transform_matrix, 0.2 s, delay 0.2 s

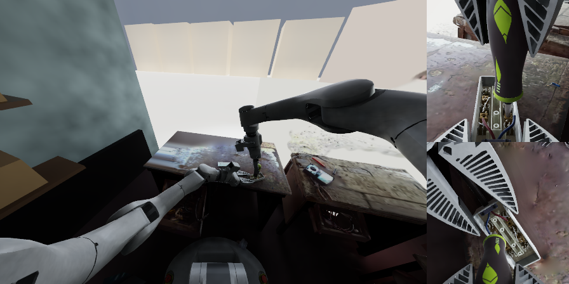R 540 -240 113, -10 -30 -95, 95 -30 0, 36. L 543 -213 23, 25 -87 -42, -96 -28 0, 49. Base. Camera 44 29 646, 82 -1 -57, 0 -100 2
right matrix: 0.284 0.954 -0.096 0.540 0.905 -0.300 -0.301 -0.240 -0.316 -0.001 -0.949 0.113; gripper: 0.036
left matrix: 0.114 -0.961 0.251 0.543 -0.405 -0.276 -0.872 -0.213 0.907 -0.002 -0.421 0.023; gripper: 0.049
base: 0.000 0.000 0.000

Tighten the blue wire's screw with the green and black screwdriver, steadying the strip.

right matrix: 0.309 0.945 -0.104 0.539 0.896 -0.326 -0.302 -0.245 -0.320 0.000 -0.947 0.117; gripper: 0.000
left matrix: 0.111 -0.962 0.248 0.542 -0.401 -0.272 -0.875 -0.215 0.909 -0.003 -0.416 0.025; gripper: 0.042
base: 0.000 0.000 0.001
